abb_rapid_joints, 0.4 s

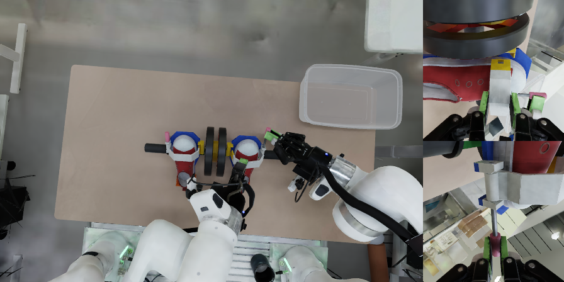R joints 54 -19 -38 -146 103 146 87, 510 -158 199, 48 81 -32, -56 57 60, 12. L joints 29 -34 -82 -133 -31 165 -117, 411 -83 195, 65 -30 -70, 73 2 68, 26. Camera 448 11 819, 5 0 -100, 8 -100 0
T_ROB_R: MoveAbsJ [54.1,-18.7,-38.1,-145.5,103.3,145.6,86.7], vmax, fine, tool0;
T_ROB_R: g_MoveTo 12.3;
T_ROB_L: MoveAbsJ [29.5,-34.3,-81.9,-133.0,-31.2,165.2,-117.4], vmax, fine, tool0;
T_ROB_L: g_MoveTo 25.8;

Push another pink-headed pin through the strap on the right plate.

T_ROB_R: MoveAbsJ [54.1,-19.5,-37.8,-147.2,104.8,146.0,84.9], vmax, fine, tool0;
T_ROB_R: g_MoveTo 0.2;
T_ROB_L: g_MoveTo 0.2;
